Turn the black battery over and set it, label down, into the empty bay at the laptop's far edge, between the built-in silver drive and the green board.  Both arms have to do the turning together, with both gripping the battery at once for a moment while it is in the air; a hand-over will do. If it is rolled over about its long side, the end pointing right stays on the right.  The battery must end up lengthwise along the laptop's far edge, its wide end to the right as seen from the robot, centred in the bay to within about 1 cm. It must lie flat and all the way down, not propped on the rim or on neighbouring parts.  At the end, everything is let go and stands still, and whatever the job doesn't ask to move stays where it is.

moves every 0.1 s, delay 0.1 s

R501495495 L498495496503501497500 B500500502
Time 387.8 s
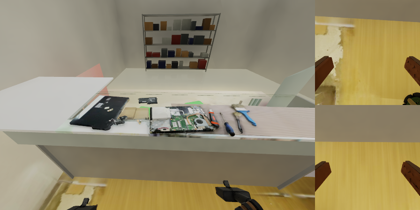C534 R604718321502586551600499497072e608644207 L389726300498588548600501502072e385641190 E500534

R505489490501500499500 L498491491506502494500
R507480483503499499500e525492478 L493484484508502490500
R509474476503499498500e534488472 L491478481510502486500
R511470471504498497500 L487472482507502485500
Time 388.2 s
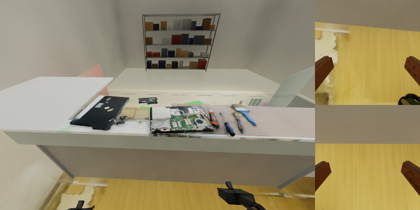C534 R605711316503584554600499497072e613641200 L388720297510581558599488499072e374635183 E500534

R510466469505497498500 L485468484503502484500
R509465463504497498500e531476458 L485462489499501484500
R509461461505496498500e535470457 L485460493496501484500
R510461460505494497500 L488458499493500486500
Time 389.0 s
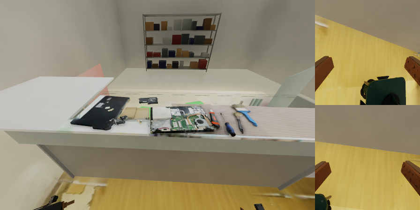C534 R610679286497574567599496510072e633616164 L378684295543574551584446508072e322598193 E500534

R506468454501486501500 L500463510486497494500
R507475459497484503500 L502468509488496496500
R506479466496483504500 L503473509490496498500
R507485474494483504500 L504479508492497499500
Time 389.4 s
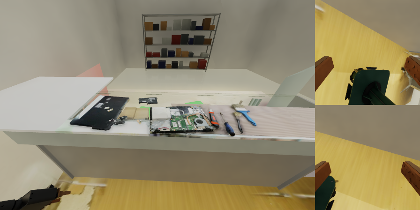C534 R611665269479572566595501530072e652585155 L379670297547580537578443524072e312582207 E500534

R505490480492484506500e554434542 L504483506493497499500
R504493487493484505500 L504486505494497499500
R503495492493484505500 L503488506495497499500
R502497496495490503500 L501493503497498500500
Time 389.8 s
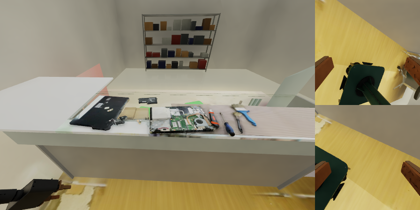C534 R612660262457574551585513551072e672559171 L381662300547583530576444533072e311578214 E500534

R501498498495490502500 L501493503498498500500
R499496498493486505500 L504490504496497500500
R501498499495491503500 L502494503497498500500
R499498500495491502500 L502494503497499500500
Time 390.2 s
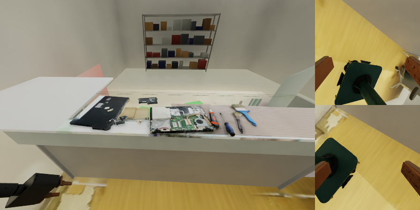C534 R612659260445575537574524563072e682546193 L382658301546584528575446538072e310575218 E500534

R496495502494487504500 L504491503496497500500
R497497502496489503500 L503492503497498500500
R496497501496491502500 L503493503497498500500
R493494504495489503500 L504491505496497500500
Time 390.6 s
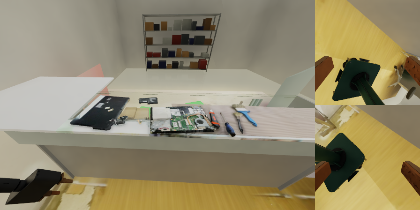C534 R611657261436574523563532570072e685539211 L384655302546585525574448542072e309571223 E500534

R493496503495490503500 L504491504496497500500
R490494505495488502500 L507488505495496501500
R486489509495485503500 L510485506494495501500
R479484514496483503500 L513480509493495502500
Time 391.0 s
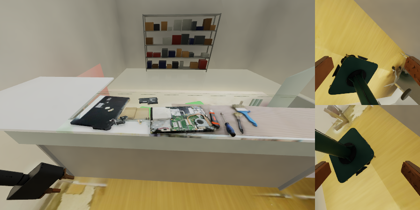C533 R607654261430571505549543576072e684536227 L387650304544587521572452550072e310561233 E500534

R473480517497482502500 L515477510491493503500
R466476520499481499500 L520473511490491504500
R462472523501482497500 L524470514490490505500
R459470523504483496500 L528469515491489506500
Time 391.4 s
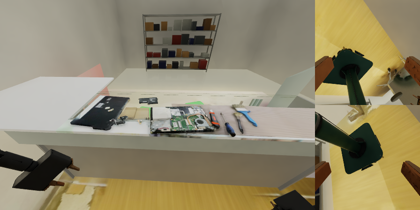C533 R595645268431571484528547584072e678531248 L396639308539591513566462565072e318536253 E500534

R458470523506485495500 L530468516491488506500
R458470522507486493500 L532469516492487506500
R458470522508487492500e448456539 L534468518493486506500
R458470521508488491500e441453532 L534468519494485507500
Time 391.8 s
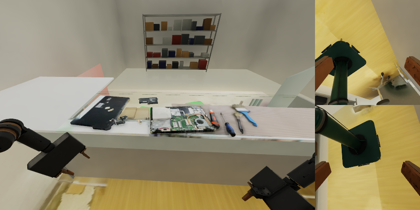C534 R578632278442578476514539591072e662517266 L410625314530595507553477582072e339513269 E500534

R458470522510488489500 L535468521495484507500
R459471521511489488500 L534468521496485506500
R458470522511489488500 L535468521496484506500
R459471522511489487500 L534468522496484506500
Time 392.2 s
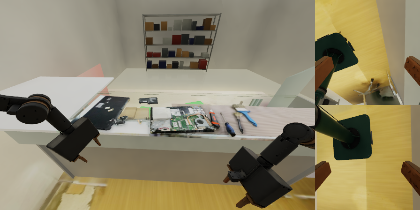C534 R561619287459589479505525597072e635498275 L425611322519598504533490594072e361500277 E500534

R460471522511491487500 L534468523497484506500
R459471522511491487500 L534468524498484506500
R460471523511491486500 L532469524498484506500
R459472524511492486500 L531468527498483505500
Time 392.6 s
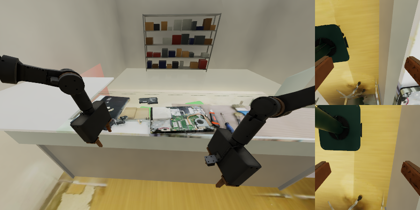C534 R544606298480598490496510599072e604483271 L439597331509600502510497599072e383495281 E500534

R458472523509493487500 L531468526498483505500
R465477517506494490500 L525475521499487504500
R472482511503496493500e460502489 L519481517500490504500e524513511
R484492506502498497500 L508491509500494502500e507510508
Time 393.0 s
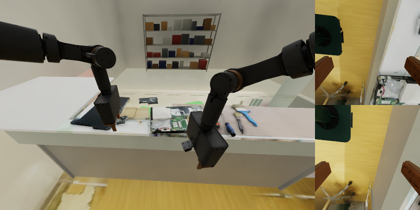C534 R530594306498600499489501599072e579478263 L451585340501600500488500599072e401495283 E500534

R494499502 L503498504
R498501499 L499499502
R498501499 L499499502
R498501499 L499499502
R498501498 L499499502
R499501499
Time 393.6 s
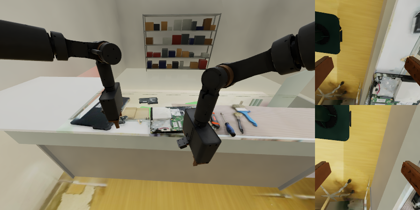C534 R527593307500600500488500599072e575479262 L453583341500600500485500599072e403498285 E500534

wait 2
B505500500
B510501499
B515501499
B518501499
B519501498
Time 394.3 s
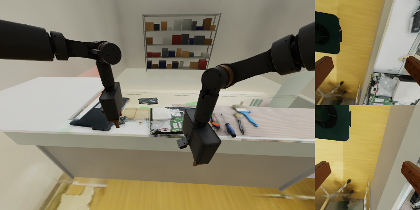C535 R529597308500600500488499599072e577483263 L454587342500600500484500599072e405502285 E500534

B520502498
B520502498
B520502498
B520502498
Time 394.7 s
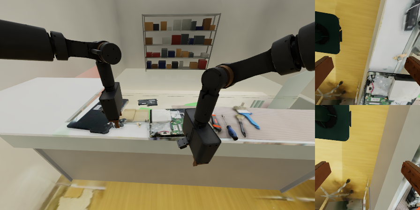C534 R529593304500600501489499599072e576478258 L455583339500600500486500599072e405497282 E500534

B519502498
B519502498
B519502498
B519502498
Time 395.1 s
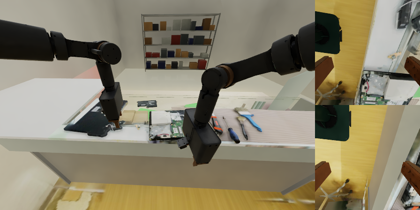C534 R531594307500600501487499599072e579480262 L456584340500600500484500599072e407499283 E500534

B519502498
B519503498
B519503498
B519503497
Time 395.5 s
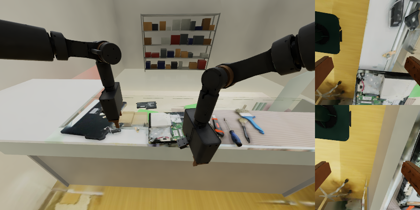C534 R529594307500600501488499599072e577479262 L455584342500600500485500599072e405498285 E500534

B520502498
B520502498
B520502498
B520502498
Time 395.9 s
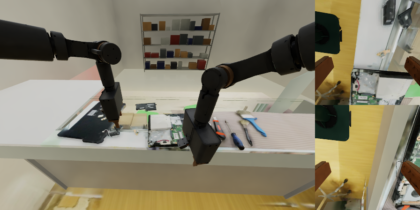C536 R531595306500600501487499599072e579480261 L456585339500600500483500599072e407499282 E500534

B519502498
B519502498
B519503498
B519503498
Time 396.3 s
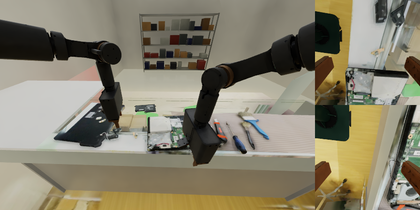C534 R526598306500600501488499599072e574483261 L452588340500600500485500599072e402502283 E500534

B519503498
B519502498
B519502498
B519502497
